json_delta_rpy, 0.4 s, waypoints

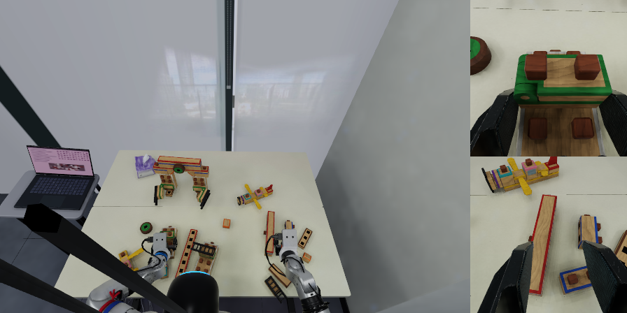R 300 -280 151, 86 0 -51, 0 -100 0, 40. L 351 187 41, 86 3 -50, 3 -100 0, 63. Camera -62 -68 1000, 68 -4 -73, -3 -100 2

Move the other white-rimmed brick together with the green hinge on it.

{"right": {"position": {"x": 0.2, "y": -0.6, "z": 0.3}, "rotation": {"roll": 0.5, "pitch": -0.2, "yaw": -0.2}, "grip": 0.50}, "left": {"position": {"x": 0.4, "y": -0.6, "z": 10.8}, "rotation": {"roll": 0.1, "pitch": 0.3, "yaw": 0.0}, "grip": 0.27}}
